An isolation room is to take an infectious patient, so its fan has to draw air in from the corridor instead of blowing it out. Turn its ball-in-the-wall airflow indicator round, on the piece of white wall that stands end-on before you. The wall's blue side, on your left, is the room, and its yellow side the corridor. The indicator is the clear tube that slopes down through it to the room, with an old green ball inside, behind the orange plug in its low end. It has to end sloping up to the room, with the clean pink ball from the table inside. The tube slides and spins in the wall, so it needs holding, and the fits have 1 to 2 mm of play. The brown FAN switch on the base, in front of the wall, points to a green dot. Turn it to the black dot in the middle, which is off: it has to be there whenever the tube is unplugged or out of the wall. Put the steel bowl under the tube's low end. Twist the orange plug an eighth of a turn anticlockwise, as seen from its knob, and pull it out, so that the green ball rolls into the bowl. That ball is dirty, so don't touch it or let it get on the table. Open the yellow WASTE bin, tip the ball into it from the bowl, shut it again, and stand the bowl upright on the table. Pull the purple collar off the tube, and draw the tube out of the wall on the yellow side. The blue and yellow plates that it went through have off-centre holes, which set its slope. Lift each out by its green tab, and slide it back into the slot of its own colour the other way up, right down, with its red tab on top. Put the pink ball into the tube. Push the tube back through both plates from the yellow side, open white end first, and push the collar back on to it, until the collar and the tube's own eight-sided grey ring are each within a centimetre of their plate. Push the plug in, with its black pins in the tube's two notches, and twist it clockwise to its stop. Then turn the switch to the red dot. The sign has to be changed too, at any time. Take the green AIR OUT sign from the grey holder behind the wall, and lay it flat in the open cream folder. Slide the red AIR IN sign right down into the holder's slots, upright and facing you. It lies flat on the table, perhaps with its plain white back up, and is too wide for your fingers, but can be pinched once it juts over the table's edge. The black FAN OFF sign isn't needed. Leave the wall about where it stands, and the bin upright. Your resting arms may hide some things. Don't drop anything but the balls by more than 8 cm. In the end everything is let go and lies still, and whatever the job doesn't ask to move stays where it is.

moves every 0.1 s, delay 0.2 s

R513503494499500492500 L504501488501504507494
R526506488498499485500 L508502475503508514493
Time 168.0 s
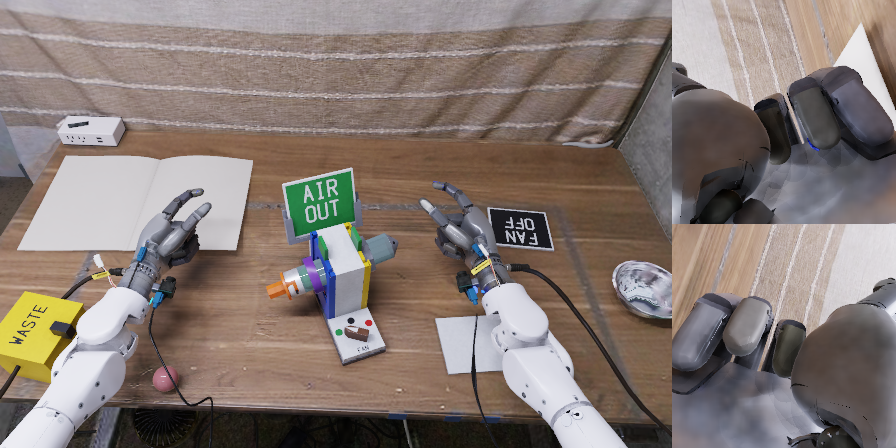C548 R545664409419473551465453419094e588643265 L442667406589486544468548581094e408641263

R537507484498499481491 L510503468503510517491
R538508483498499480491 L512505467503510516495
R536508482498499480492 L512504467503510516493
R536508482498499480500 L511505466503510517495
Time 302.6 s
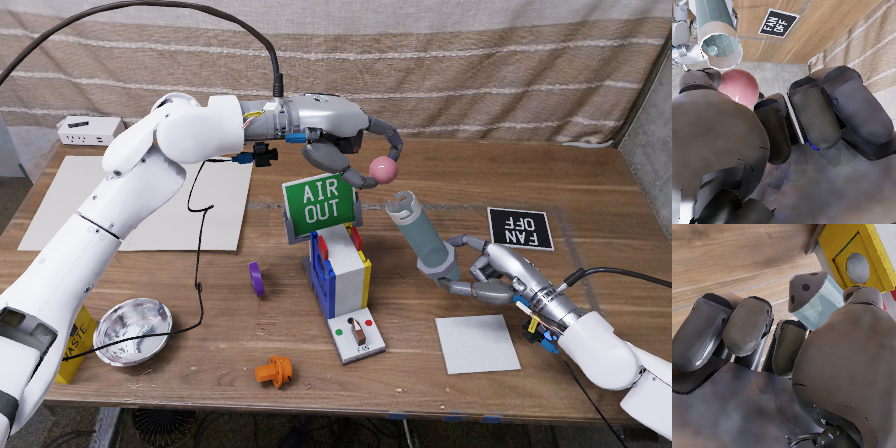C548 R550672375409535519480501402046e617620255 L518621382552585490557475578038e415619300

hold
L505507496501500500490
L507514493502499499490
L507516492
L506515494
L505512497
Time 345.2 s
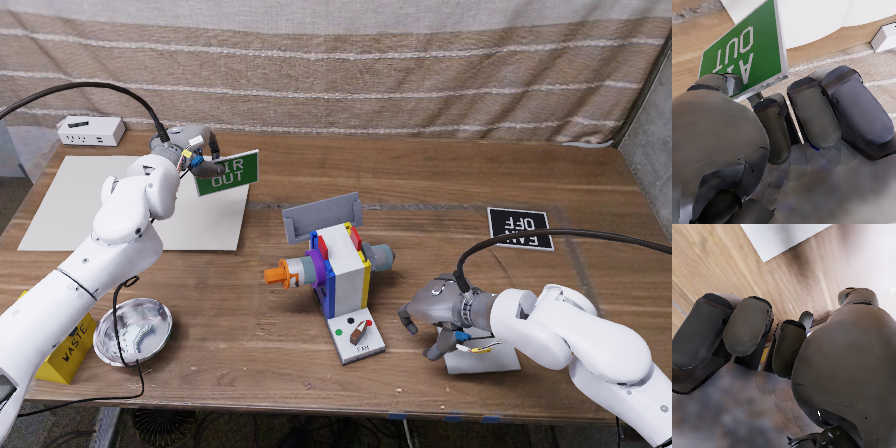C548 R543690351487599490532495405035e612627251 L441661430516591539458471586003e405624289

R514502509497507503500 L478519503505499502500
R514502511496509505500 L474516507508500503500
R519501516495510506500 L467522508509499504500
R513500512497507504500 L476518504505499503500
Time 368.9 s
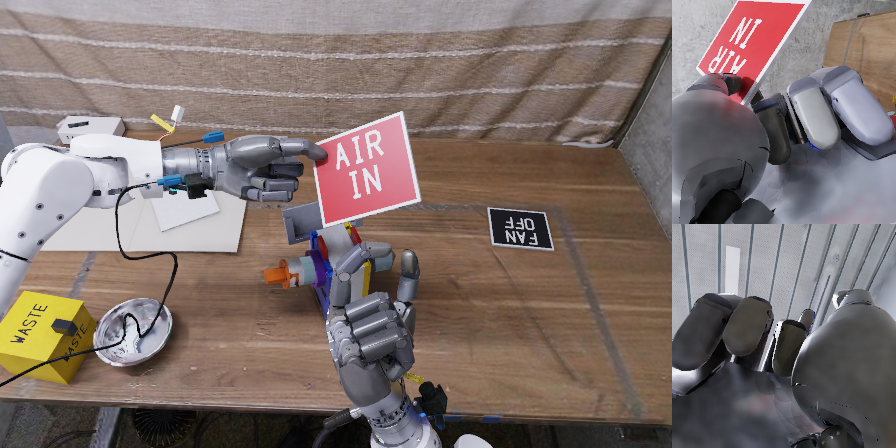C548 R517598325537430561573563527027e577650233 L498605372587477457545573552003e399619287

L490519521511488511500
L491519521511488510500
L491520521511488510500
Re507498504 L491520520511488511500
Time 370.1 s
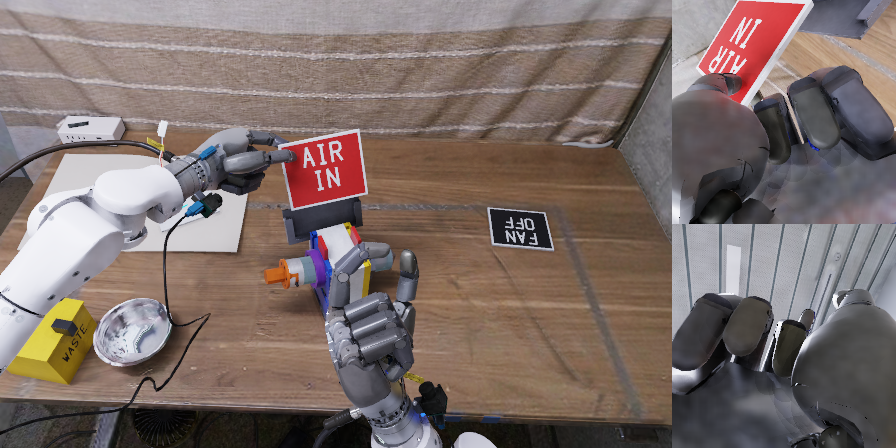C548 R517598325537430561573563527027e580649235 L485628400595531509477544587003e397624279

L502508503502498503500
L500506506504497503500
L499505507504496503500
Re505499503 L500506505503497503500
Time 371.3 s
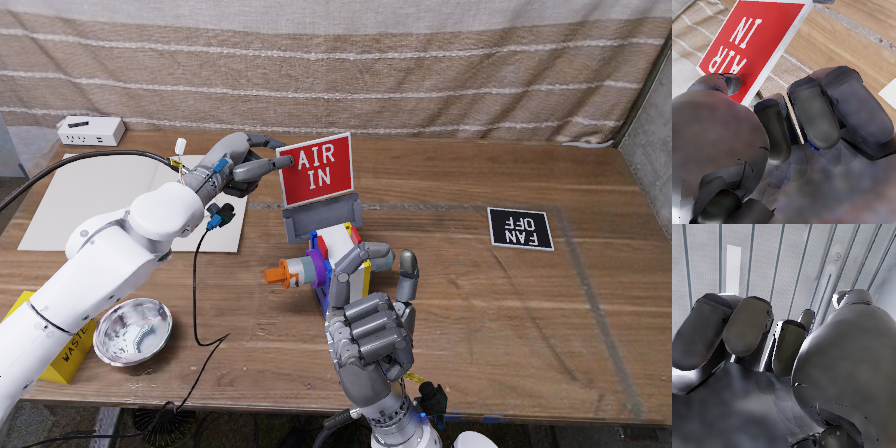C548 R517598325537430561573563527027e581649236 L483635406589539524463531587003e400628279

L502509498501502499500
L504517496501503498500
L502519496
L499514503
L498507508
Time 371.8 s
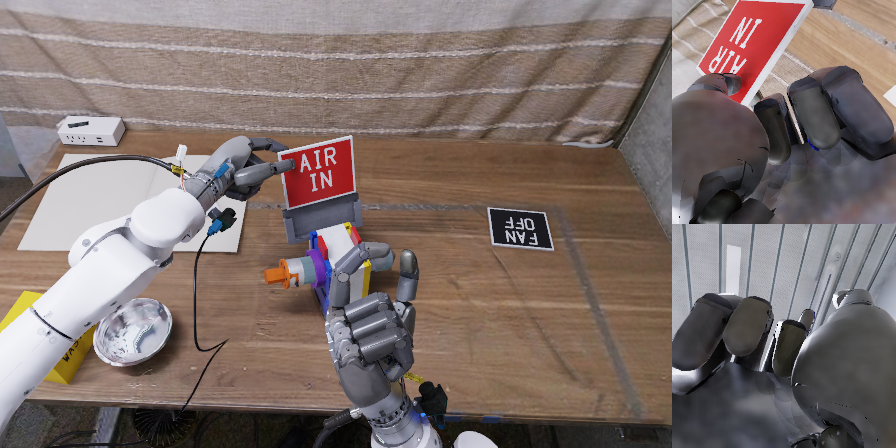C548 R517598325537430561573563527027e582649236 L484639405590537522465531589003e400628278

L498504509
L500505503
L499506500
L499507499499500500500
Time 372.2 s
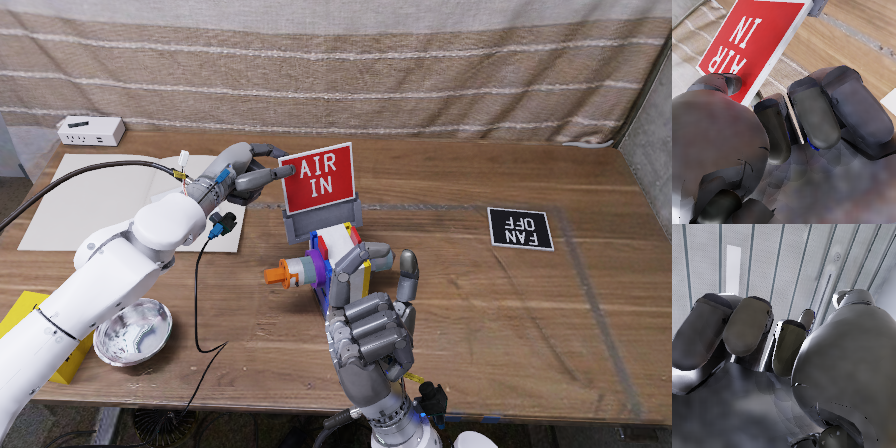C548 R517598325537430561573563527027e582649236 L484641407590537522466531589003e401629278

L499509499
L499510498
L500510498
L499507499
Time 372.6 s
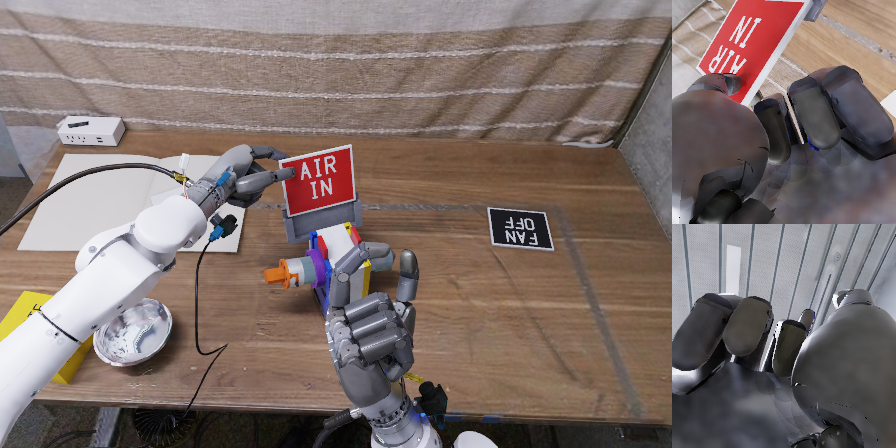C548 R517598325537430561573563527027e582649236 L484643406591537521467532589003e401629278

L499504500
L498502500
L498502501
L498501501
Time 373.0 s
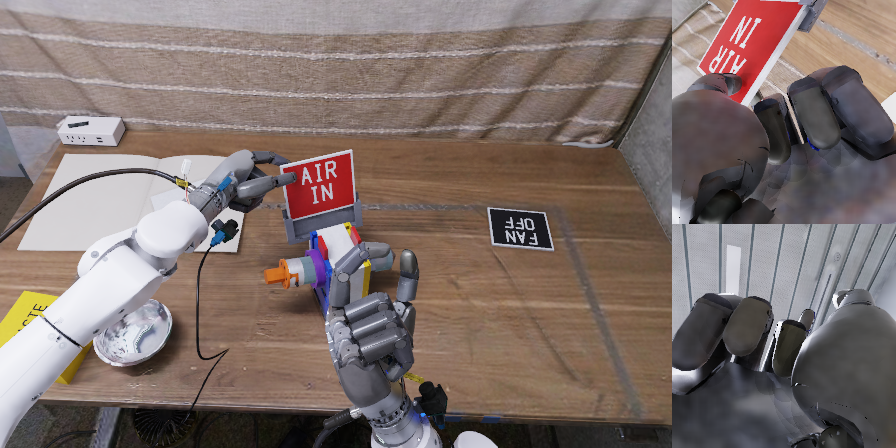C548 R517598325537430561573563527027e582649236 L484645406591537521466532589003e401630278

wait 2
L499504500499500500500
L500507499
L500509498498501499500
L500510497
L500509497
L501508497498500499500
L501506498
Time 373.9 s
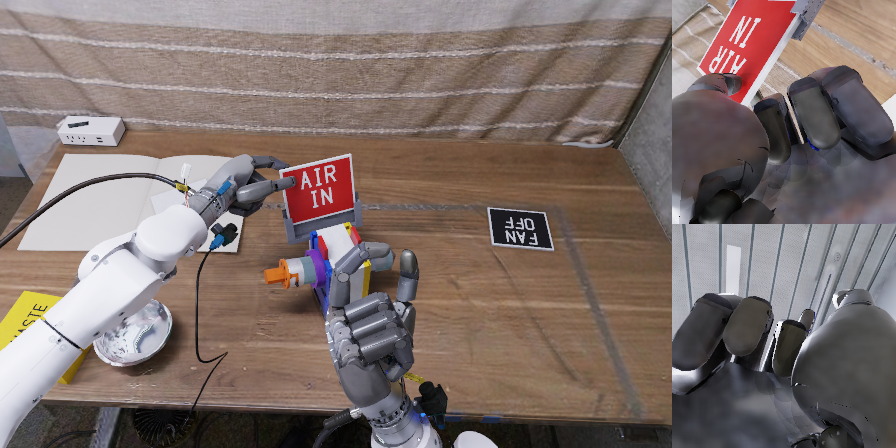C548 R517598325537430561573563527027e582649236 L484648405591536520467534588003e401630277

L500503499
hold
hold
L501505498
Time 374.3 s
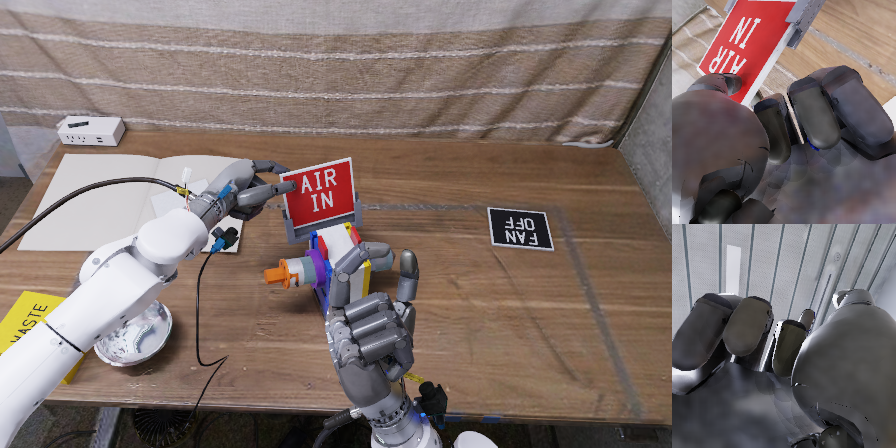C548 R517598325537430561573563527027e582649236 L484649405591536520467535588003e402631277

L501508497
L501509497
L502509497
L502509497
L502509496
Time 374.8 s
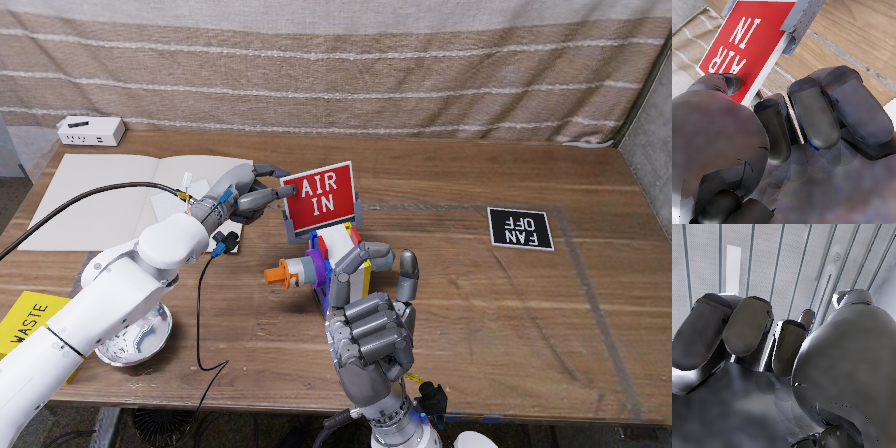C548 R517598325537430561573563527027e582649236 L484651404591536519467535588003e402631276

L501506497
L501503499500500500530
L501501500500500500530
L501500499500501500519
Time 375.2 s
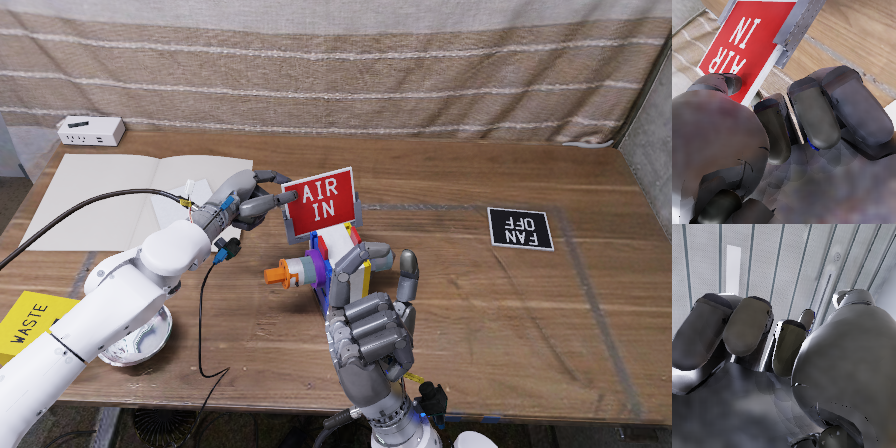C548 R517598325537430561573563527027e582649236 L484653404591536520467535588018e402632275

L502500498
L502500499
hold
hold
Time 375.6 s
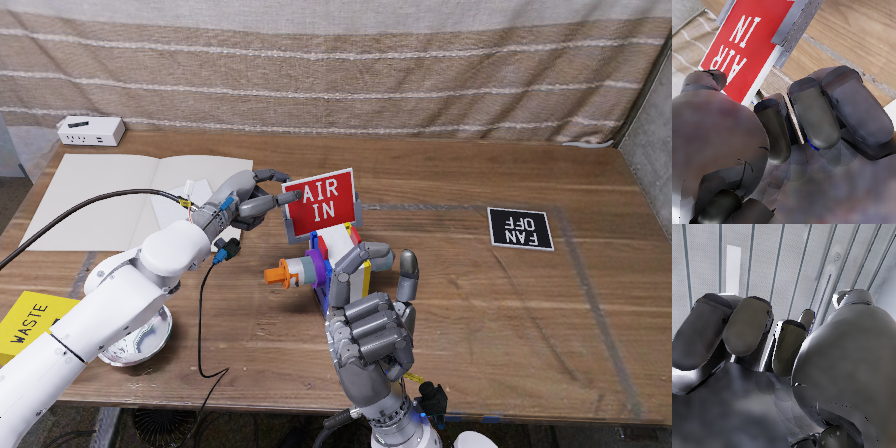C548 R517598325537430561573563527027e582649236 L484654404591536519467535588027e402632275

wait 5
L486494497
L475490495
L476491497
L481492497
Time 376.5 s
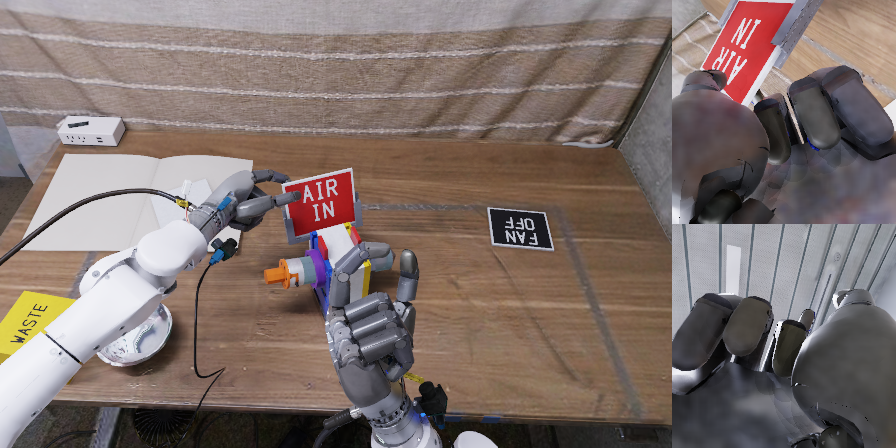C548 R517598325537430561573563527027e582649236 L480652402591536518468535588027e400631274

L484493496
L482493497
L485494497
L488495498
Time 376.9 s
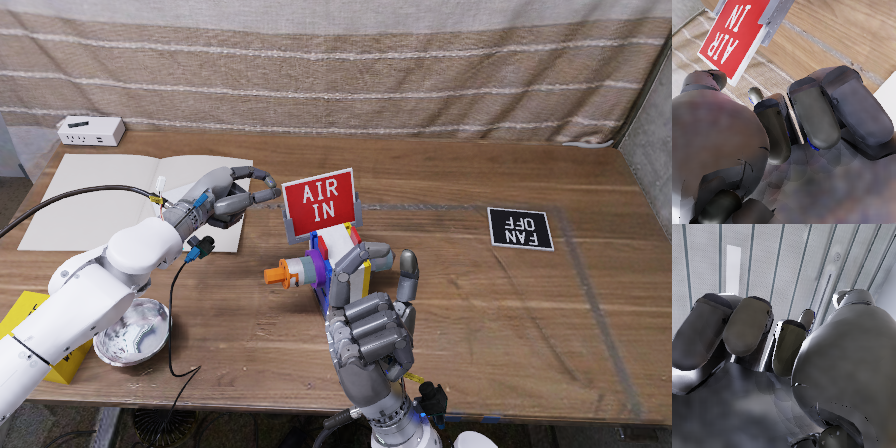C548 R517598325537430561573563527027e582649236 L473649401591536519468535588027e395628271

L491496498
L492496498
L492496498
L492496499
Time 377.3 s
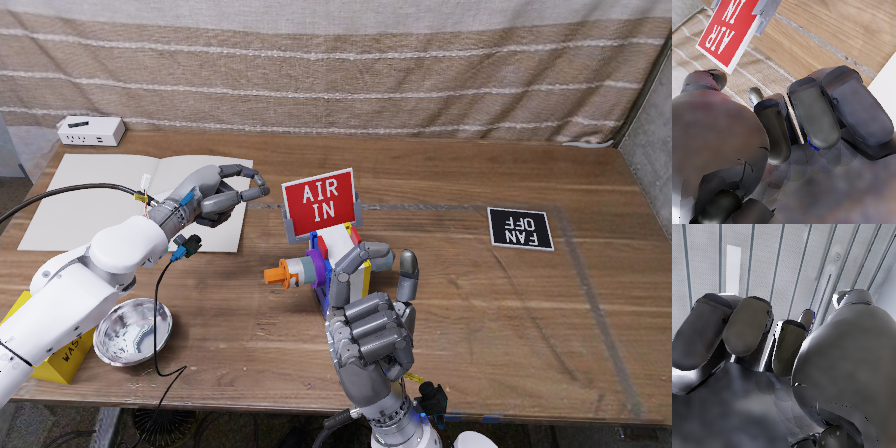C548 R517598325537430561573563527027e582649236 L470648400591536519468535588027e393626269

L492496499
L495497499
L498499499
hold
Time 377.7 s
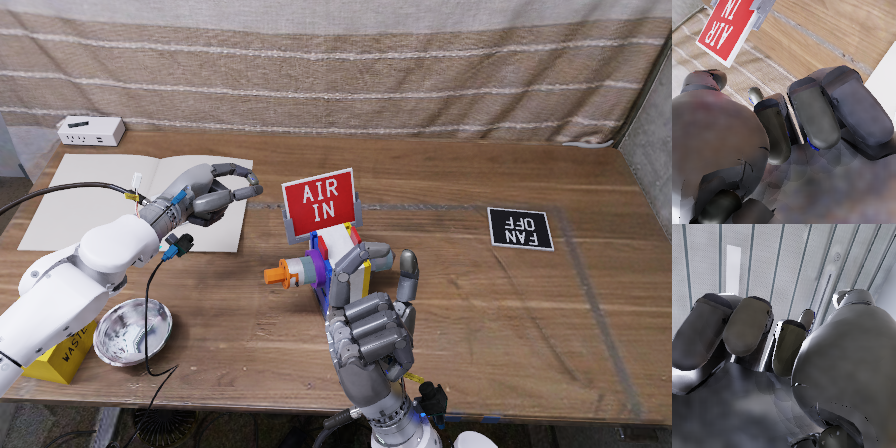C548 R517598325537430561573563527027e582649236 L467647400591537519468535588027e392626268

hold
hold
hold
hold
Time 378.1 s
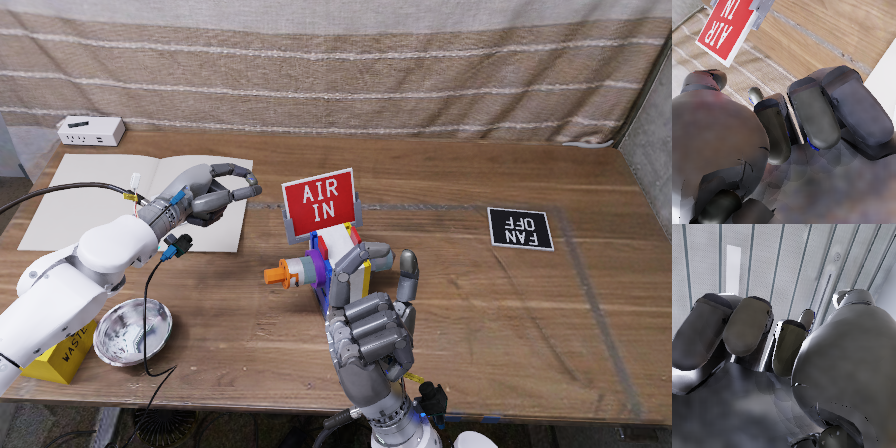C548 R517598325537430561573563527027e582649236 L467647400591536519468535588027e392626268

hold
hold
hold
hold
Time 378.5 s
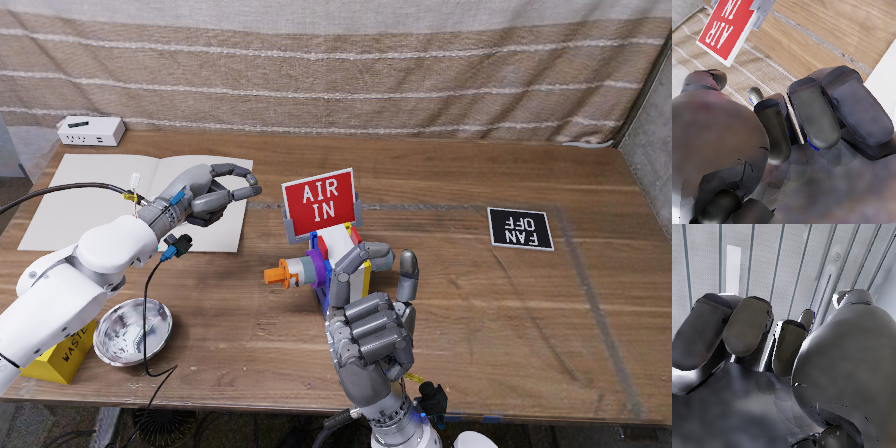C548 R517598325537430561573563527027e582649236 L467647400591536519468535588027e392626268

hold
hold
hold
hold
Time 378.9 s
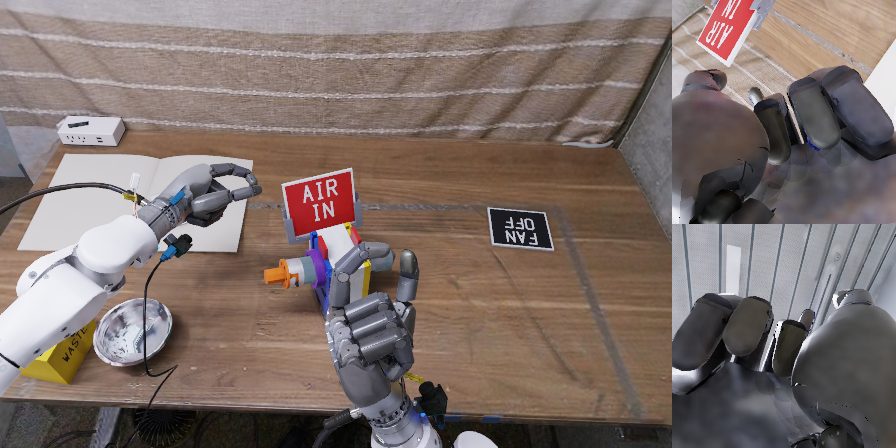C548 R517598325537430561573563527027e582649236 L467647400591536519468535588027e392626268

done
